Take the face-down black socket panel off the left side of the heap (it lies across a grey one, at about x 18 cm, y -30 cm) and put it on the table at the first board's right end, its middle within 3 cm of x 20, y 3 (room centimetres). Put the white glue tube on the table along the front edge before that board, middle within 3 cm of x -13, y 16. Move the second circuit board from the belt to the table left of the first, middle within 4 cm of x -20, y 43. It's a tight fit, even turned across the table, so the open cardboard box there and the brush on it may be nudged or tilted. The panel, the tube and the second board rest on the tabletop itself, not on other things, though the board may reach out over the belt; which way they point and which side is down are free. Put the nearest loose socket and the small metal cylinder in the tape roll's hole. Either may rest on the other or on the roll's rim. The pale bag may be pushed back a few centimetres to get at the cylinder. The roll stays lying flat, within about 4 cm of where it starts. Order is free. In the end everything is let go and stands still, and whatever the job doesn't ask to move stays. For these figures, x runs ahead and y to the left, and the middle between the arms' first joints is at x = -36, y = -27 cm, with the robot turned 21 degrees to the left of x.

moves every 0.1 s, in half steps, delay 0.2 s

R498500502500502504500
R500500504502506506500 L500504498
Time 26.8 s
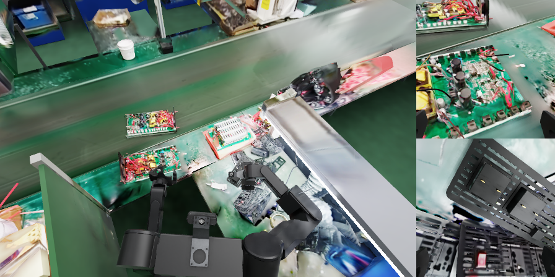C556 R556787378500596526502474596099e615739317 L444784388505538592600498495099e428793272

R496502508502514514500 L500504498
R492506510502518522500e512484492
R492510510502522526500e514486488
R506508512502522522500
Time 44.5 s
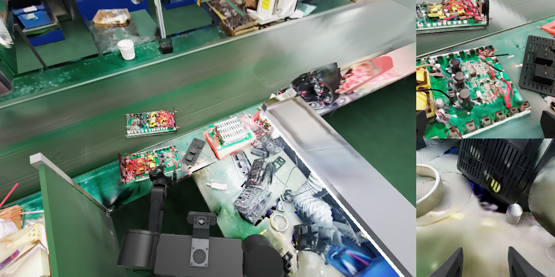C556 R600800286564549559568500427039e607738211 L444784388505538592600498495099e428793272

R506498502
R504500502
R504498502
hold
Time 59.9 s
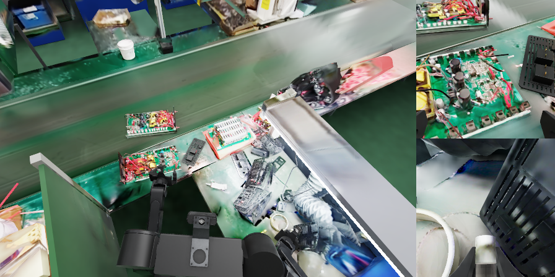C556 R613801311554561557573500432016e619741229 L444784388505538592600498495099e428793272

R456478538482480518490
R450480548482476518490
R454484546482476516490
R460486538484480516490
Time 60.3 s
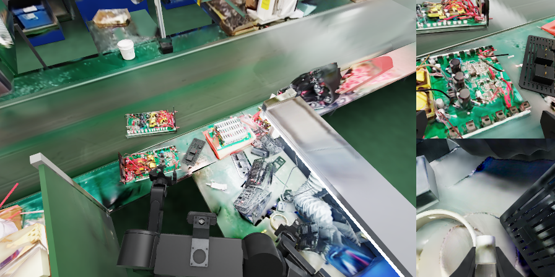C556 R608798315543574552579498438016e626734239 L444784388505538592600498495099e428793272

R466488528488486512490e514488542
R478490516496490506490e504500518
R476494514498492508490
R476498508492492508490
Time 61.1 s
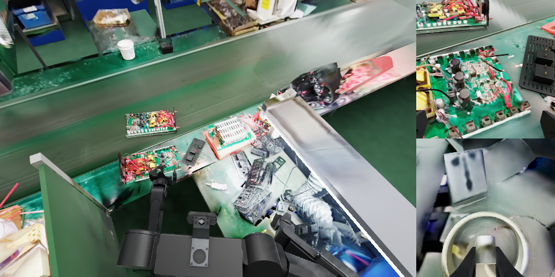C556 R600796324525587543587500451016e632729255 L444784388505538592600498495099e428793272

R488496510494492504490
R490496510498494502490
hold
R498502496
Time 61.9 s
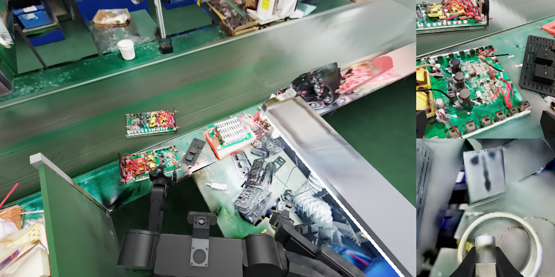C556 R597795326520589541589501455016e633728259 L444784388505538592600498495099e428793272

R500506500
R500512500
R502522500
R500528500
R500524502
R498520504
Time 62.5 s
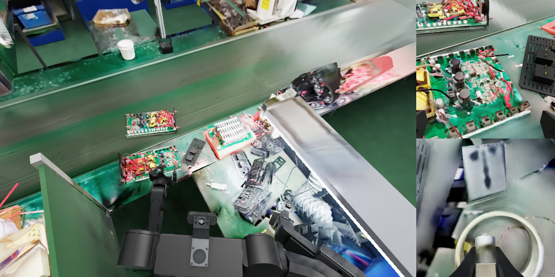C556 R597798325520589540590500456016e633728259 L444784388505538592600498495099e428793272

R498518506
R498518506
R496514504
R498514506
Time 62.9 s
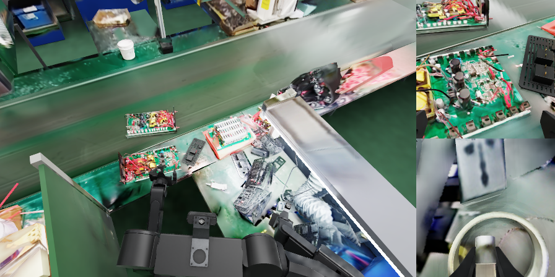C556 R597801325520589540590500456016e633730259 L444784388505538592600498495099e428793272

R498516504
R498516504
R496510504
R496506504
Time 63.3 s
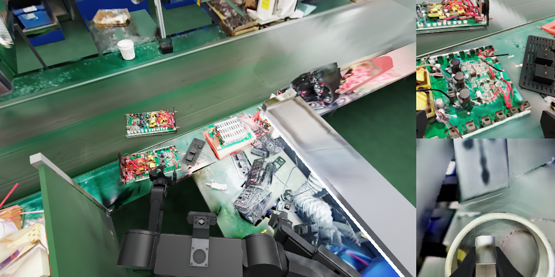C556 R597803326520589540590500456016e632731259 L444784388505538592600498495099e428793272

R496504506
R496504506502502502514
R496502506502502502508
R496502504502502500505
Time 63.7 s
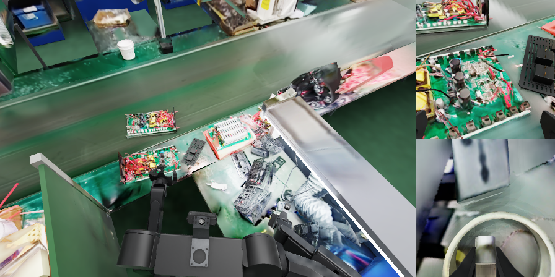C556 R597804326520590540590500456017e632732259 L444784388505538592600498495099e428793272

hold
hold
hold
hold
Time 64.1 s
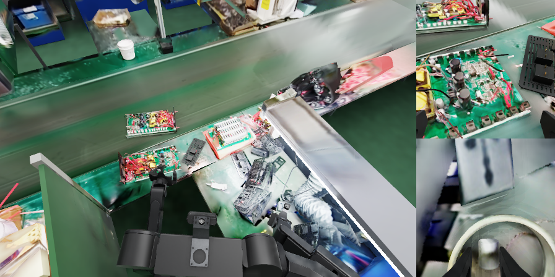C556 R597804326520589541589501455024e631733259 L444784388505538592600498495099e428793272

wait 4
R500498500
R500496502
R496490504
R492482506
R494464514502496500509
R498446520506492500509
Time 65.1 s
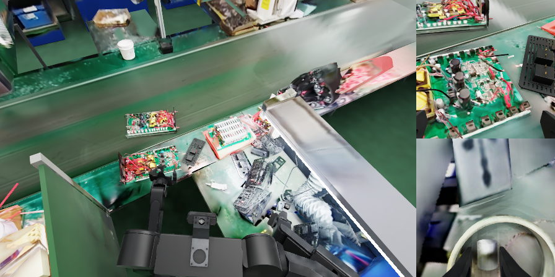C556 R598804326521589539588500453024e632733259 L444784388505538592600498495099e428793272

R518434540516488494528
R536434554524484488524
R530462530514490490513
R522486508502496494500
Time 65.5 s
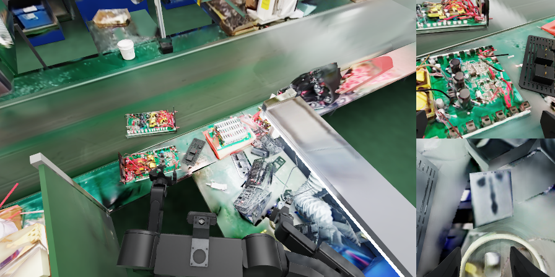C556 R599794335520584551592503460054e633729260 L444784388505538592600498495099e428793272

R516496506502498496500
R520494506502498494500
R518494506502496496500
R516494504
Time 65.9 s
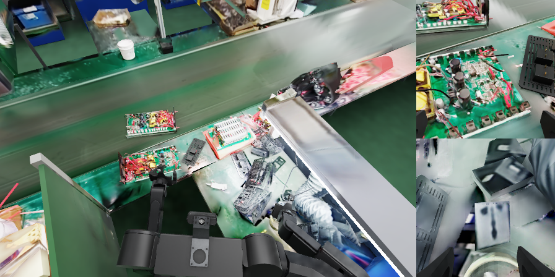C556 R601792337520582554592503462055e634725260 L444784388505538592600498495099e428793272

R516498498
R510500496
R508500496
R508500496
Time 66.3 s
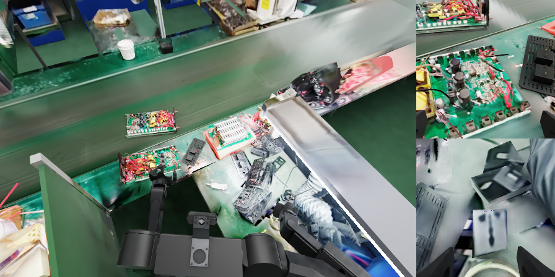C556 R602791338520581556593503463055e634724259 L444784388505538592600498495099e428793272

R508500496
R506498498
hold
hold
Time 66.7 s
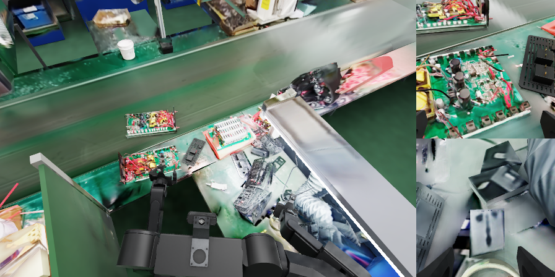C556 R603791338520581555593502463055e634723260 L444784388505538592600498495099e428793272

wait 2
R502508504500502498500
R504516510500504498500
R504524520
R502526522502506502500
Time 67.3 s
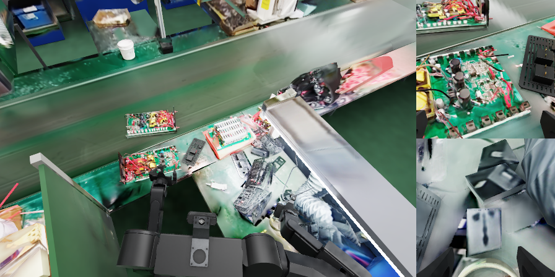C556 R604792338521581554593500463055e634723260 L444784388505538592600498495099e428793272

R502530516500506504500
R498518516
R500514512
R496514512
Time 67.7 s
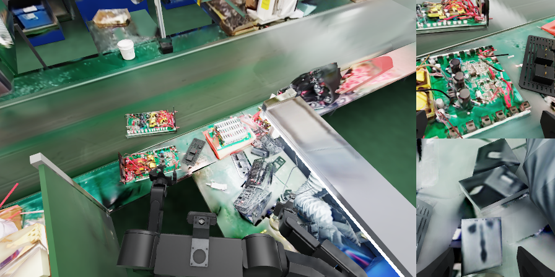C556 R606797341523582553592500460055e633728262 L444784388505538592600498495099e428793272

R496516512
R494516512
R494512512
R494510510
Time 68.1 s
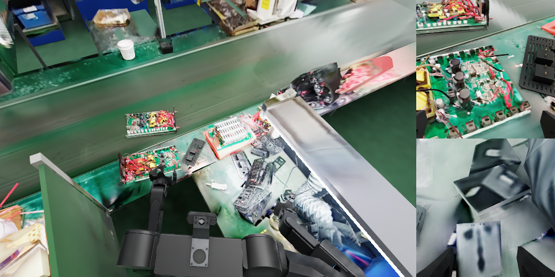C556 R606799342523582553592500460055e633730262 L444784388505538592600498495099e428793272

R494512508
R494508508
R492504508
R490500508
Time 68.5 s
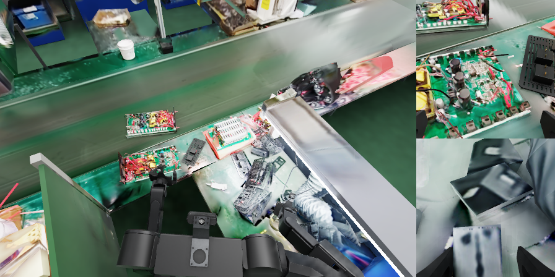C556 R607801342523582552592500460055e632731262 L444784388505538592600498495099e428793272

R490500508
R494500504
R496500504
hold
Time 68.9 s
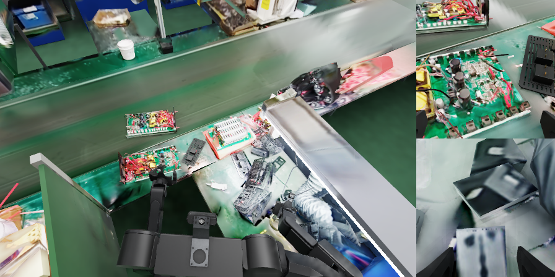C556 R606801343523582553592501460055e632732262 L444784388505538592600498495099e428793272

hold
hold
hold
R500500498500502500473
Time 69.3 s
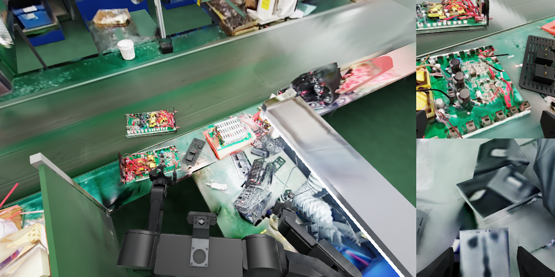C556 R606801343522581554592501460055e632732262 L444784388505538592600498495099e428793272

R500500498500502500473
R498500500500500500485
R498500500500500500489
R498500500500500500489
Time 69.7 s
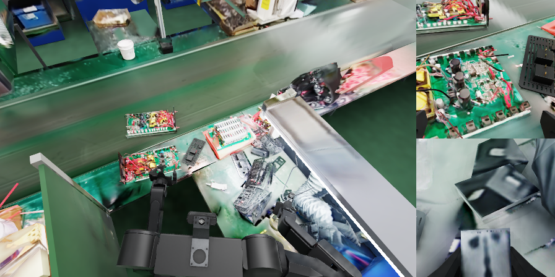C556 R606801343523581554591501460039e632733262 L444784388505538592600498495099e428793272

R498500500500500500489
R498490500
R498480500
R496462494
R492444490
R486446472504498504490
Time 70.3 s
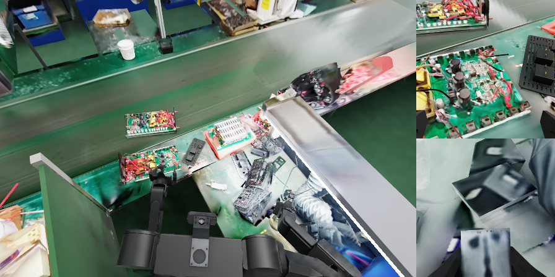C556 R606800343524582553591501458039e632732262 L444784388505538592600498495099e428793272

R482460454504500506490
R478482442504502510490
R478488448506502512490
R482492458504502512490
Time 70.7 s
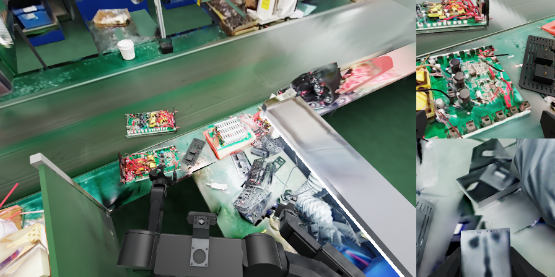C556 R605793337522581555590505456039e633727257 L444784388505538592600498495099e428793272

R480498462504502512490
R486494472504502508490
R486498472502502508490
R486496480502500508490
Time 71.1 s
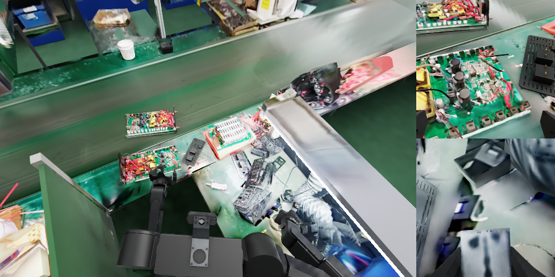C556 R603792330519580557588512454039e631726247 L444784388505538592600498495099e428793272

R488496480502502506490
R488496484
R486496484502500506490
R488496484502498506490
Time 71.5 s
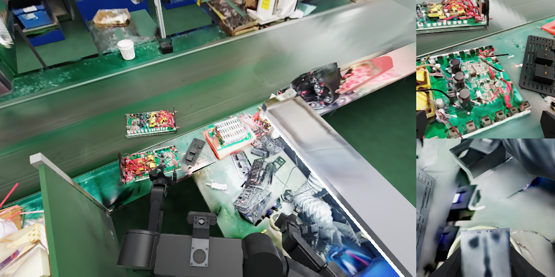C556 R602793326517580558587516453039e629726241 L444784388505538592600498495099e428793272

R492496482500500504490
R492496488
R490494496e496502490
R490494496e496502490
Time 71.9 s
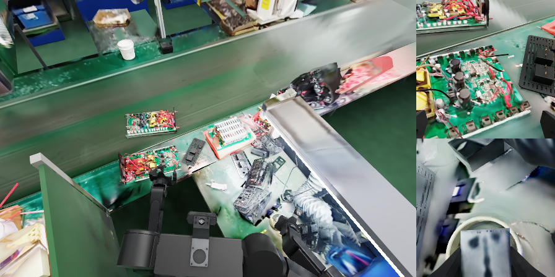C556 R601793324515580559586519452039e628726237 L444784388505538592600498495099e428793272

R492492500
R492492502
R492490502
R496494500
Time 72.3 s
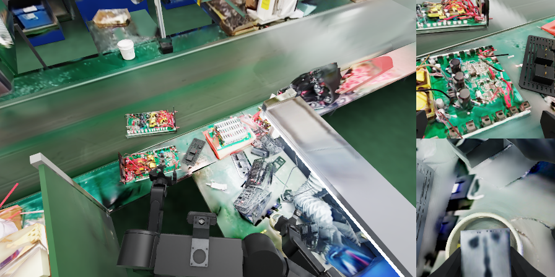C556 R601793323515580558586519452039e628727236 L444784388505538592600498495099e428793272

R498496500
hold
hold
hold
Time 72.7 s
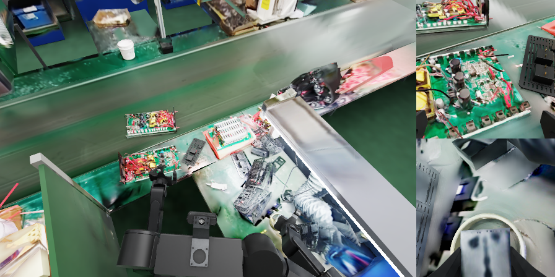C556 R600792323514579559586520453039e628727236 L444784388505538592600498495099e428793272

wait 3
R498502500
hold
R496508500
R496514500
R500516500
R510516504
R518514500
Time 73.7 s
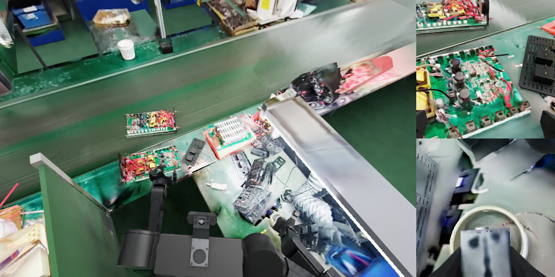C556 R598794322513580558586520454039e628727236 L444784388505538592600498495099e428793272

R530514494500506496490
R536512488498506494490
R536514484496504494490
R534512486496504492490
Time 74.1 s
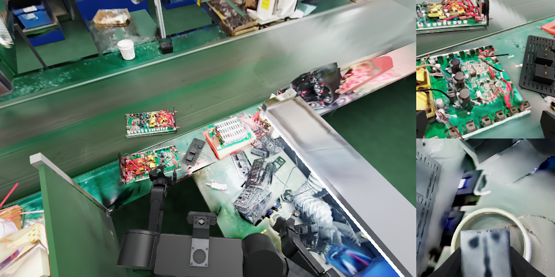C556 R600795322513579559587520455039e627727235 L444784388505538592600498495099e428793272

R532512488494506490490
R522514494492504486490
R514518500490502482490e510516538
R502514510492498484490
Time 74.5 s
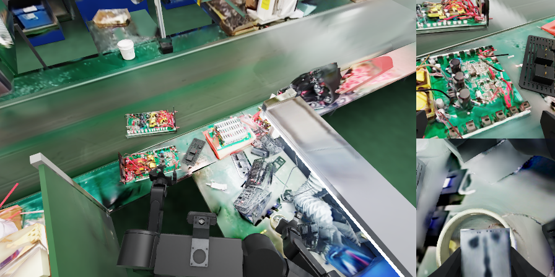C556 R603796319518580557587515452039e627725235 L444784388505538592600498495099e428793272

R498512514498498490490
R498512510496498492490
R502510508498500492490
R504506514500498494490
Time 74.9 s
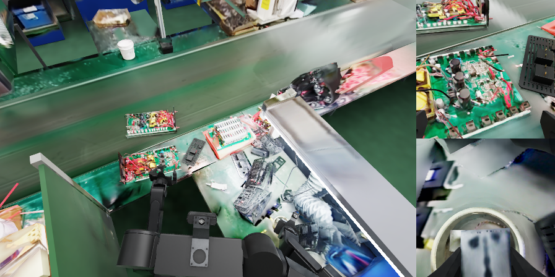C556 R604799319525582552587504451039e629728241 L444784388505538592600498495099e428793272

R506506508
R508502508
R510500508
R512500506
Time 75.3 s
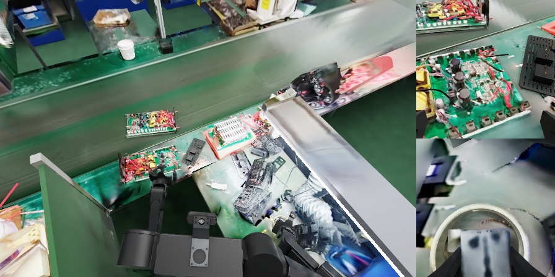C556 R602801319526582551588503452039e629730243 L444784388505538592600498495099e428793272

R512500508
R512500506
R512500506
R508502502
R504502502
hold
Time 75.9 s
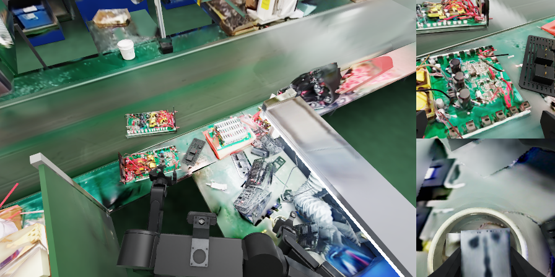C556 R603801320527582551588502452039e629730244 L444784388505538592600498495099e428793272

hold
hold
hold
R500500498500500500514 L514502498500504500500
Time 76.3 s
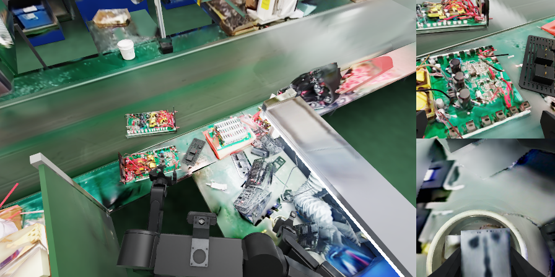C556 R603801320527581552588502452039e629730244 L444784388505538592600498495099e428793272

R500500498500500500508 L530502494500508500500
R500494498500500500505 L554504490498516502500
R500488498 L574506484498522502500
R500486500 L570504484500520502500
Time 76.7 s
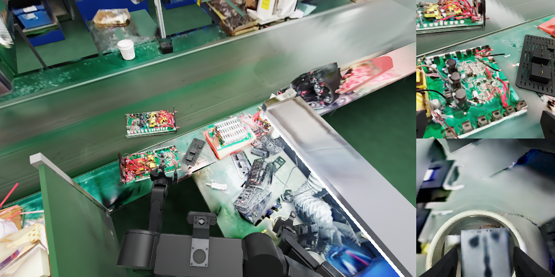C556 R603801320527581552588502452048e629730244 L447784388508538592600498492099e428793272

R494480494 L570502484500520502500
R488470492 L578500484500522502500
R482464492 L584500482500524500500
R482472494 L562498486500516500500
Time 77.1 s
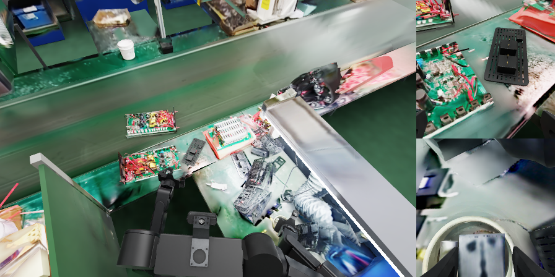C556 R606797320530581551587499451047e630728244 L462786385522540589597501476099e428794273

R480468488 L560500488498518500500
R478462480 L574500486498526502500
R474462484 L570502488498526500500
R476468486 L558502492500528502494
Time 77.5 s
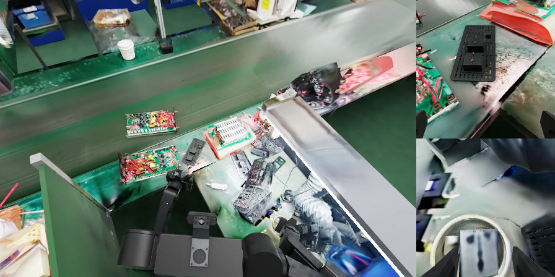C556 R605793319530581551587499450047e630725243 L472786382531542585594502465099e429794274

R478474486 L552510492496534506494
R482484488 L546518492494540508492
R482490496e496506490 L530518498496540510495
R488494496e496508492 L528520498496538512493
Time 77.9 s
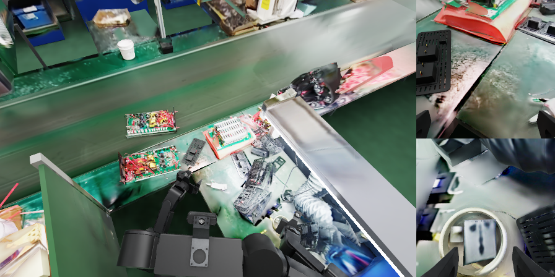C556 R603787317529581551587500451047e631722241 L488786379554542573580501441091e426793280

R486496496 L532520494496538510500
R486498494 L534520494496538510494
R486498494 L528524496494538512500
R490498496 L528522498494538510493
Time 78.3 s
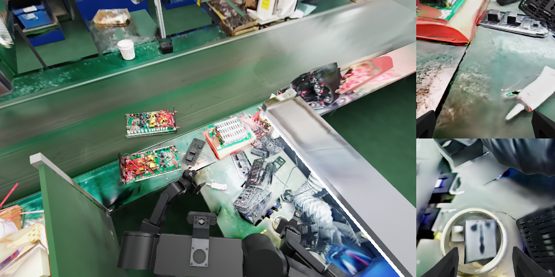C556 R603787317529581551588499452047e631722241 L494787377568546557563503422083e419790290

R494502496 L528522498494536510495
R496502496 L528524496494538510494
L530524496494538510500
L524524502494534512493
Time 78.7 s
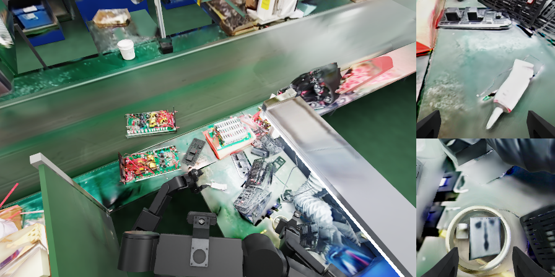C556 R602786317528581552588501452047e630722240 L502789375579551534538504407075e415785302

L520522500496528510495
L514522500496522508500
Re496510494 L512518498494518506500
Re494512492 L512514500494516506500
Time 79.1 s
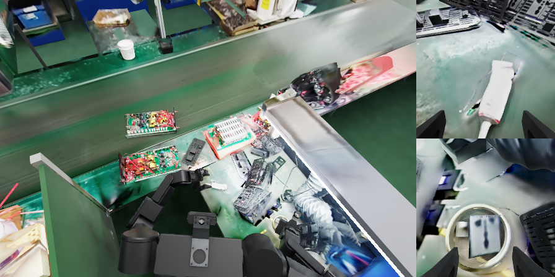C556 R602787316528581552588501452047e630722240 L508791373582555514514504401067e416780315

L514512500496516504500
R502498504 L514512500498514504500
R502498504 L506510502496508504500
R502498504 L510506498496508502500
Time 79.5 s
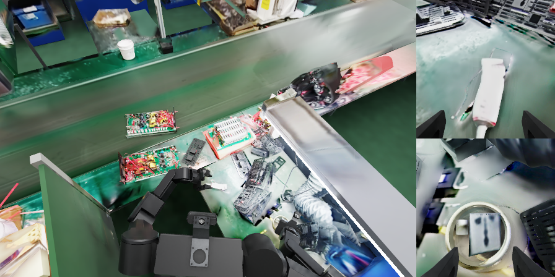C556 R602787316528581551587501451047e630723239 L509793373581559503502502400067e416776321

R502498504 L514506496498510502500
R502498504 L514506498498508500500
R502498504 L512500500
L506502500
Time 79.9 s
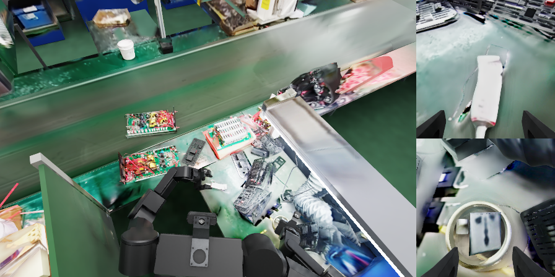C556 R602787316527581551588501452047e630723239 L510794372580560498496501400067e417774324

L506502498
L506502498
L506502498
L506500498
L506498500
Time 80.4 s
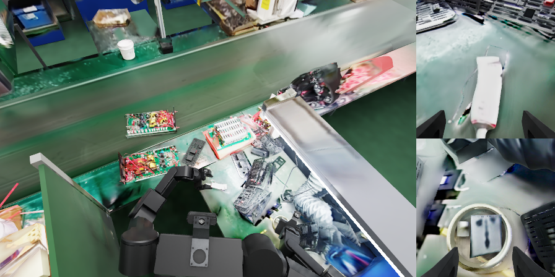C556 R602787316527581552588501452047e630723239 L510794373580560497496501400067e417774324

hold
hold
hold
hold
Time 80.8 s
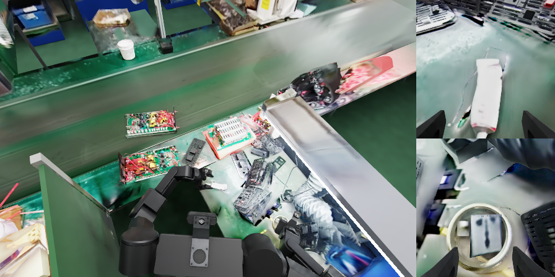C556 R602787316527581552588501452047e630723239 L511794373580559497496501400067e418774325

L506504498500500500495
L512510498500500500495
L526520494500500502494
L534530492
L524522492
L518524494
